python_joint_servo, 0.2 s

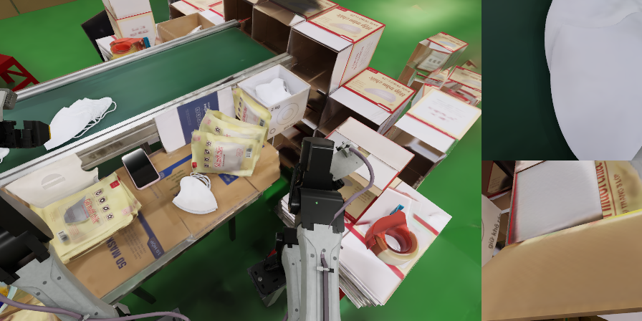R joints -35 23 34 -48 21 44, 124 -355 195, 42 -72 -55, -89 -20 -42, 0. L joints 17 128 135 -62 34 37, 544 273 238, 62 -38 -69, -51 -86 2, 93. Camera -111 8 726, 53 -28 -80, -47 -88 1
right.servo_j([-0.607, 0.397, 0.600, -0.839, 0.363, 0.772])
right.gripper.move(0.000)
left.servo_j([0.302, 2.241, 2.351, -1.078, 0.592, 0.647])
left.gripper.move(0.093)

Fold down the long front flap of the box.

right.servo_j([-0.815, 0.605, 0.735, -0.831, 0.178, 0.563])
left.gripper.move(0.094)
